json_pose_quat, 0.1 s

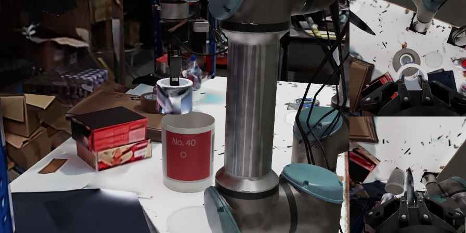R 256 -403 330, -8 64 -76, -99 -13 0, 25. L 374 -163 298, 0 0 -100, -32 95 0, 45. Camera 6 1125 670, 26 -91 -33, -96 -27 0
{"right": {"position": [0.256, -0.403, 0.330], "rotation": [0.229, -0.706, 0.618, 0.259], "gripper": 0.025}, "left": {"position": [0.374, -0.163, 0.298], "rotation": [0.000, -0.163, 0.987, -0.001], "gripper": 0.045}}

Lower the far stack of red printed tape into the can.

{"right": {"gripper": 0.000}, "left": {"position": [0.363, -0.186, 0.295], "gripper": 0.084}}
